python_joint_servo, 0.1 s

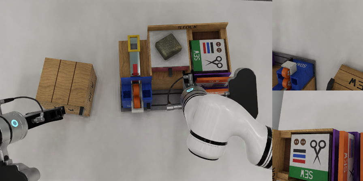R joints 55 101 -136 -93 30 83 158, 419 -98 104, 49 -1 -87, -86 -17 -48, 0. L joints -22 -58 138 114 -57 -32 114, 337 187 127, 41 -39 -82, -6 89 -45, 0. Camera 165 10 905, 28 1 -96, 5 -100 0
right.servo_j([0.962, 1.760, -2.368, -1.627, 0.526, 1.443, 2.753])
right.gripper.move(0.000)
left.servo_j([-0.384, -1.018, 2.402, 1.997, -0.997, -0.563, 1.987])
left.gripper.move(0.000)

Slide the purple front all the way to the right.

left.servo_j([-0.209, -1.053, 2.424, 1.953, -0.974, -0.321, 2.049])
